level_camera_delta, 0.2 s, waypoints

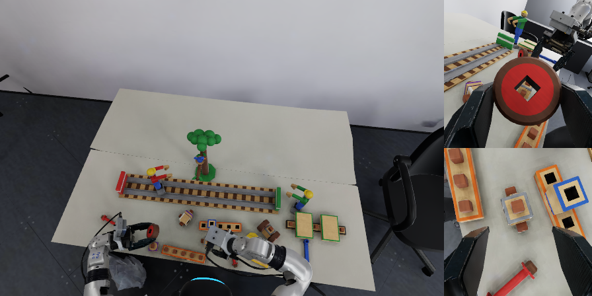R -4 992 187, -51 82 26, 40 -4 92, 53. L -219 939 208, 97 1 25, 24 -33 -91, 51. Camera 1073, 1 87 49, 100 -1 0

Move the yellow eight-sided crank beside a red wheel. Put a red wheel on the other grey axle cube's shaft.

R492508508496483495499 L500500500500500500459
